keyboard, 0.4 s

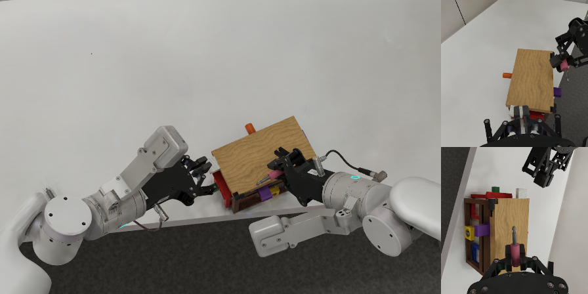R 90 903 340, -52 70 49, -37 -70 61, 10. L -29 900 345, 68 49 54, 62 1 -79, 4. Camera 1060, 0 92 39, 100 0 0

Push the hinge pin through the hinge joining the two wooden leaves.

R> d52 f2 w7 e2 x10 L> d32 r1 w7 k4 e1 j5 x1
